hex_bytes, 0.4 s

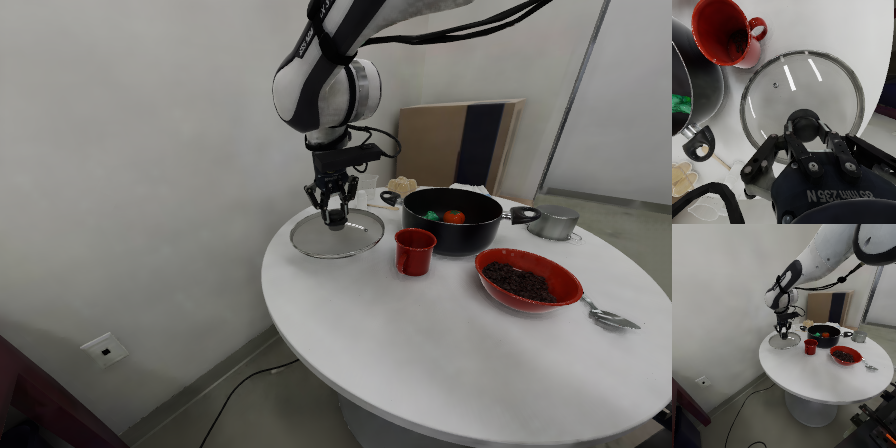R -19 257 525, 3 100 -1, -91 2 -42, 45. Camera 370, -3 47 88, 100 7 0

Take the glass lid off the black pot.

8037FC95A7F9800803F2C
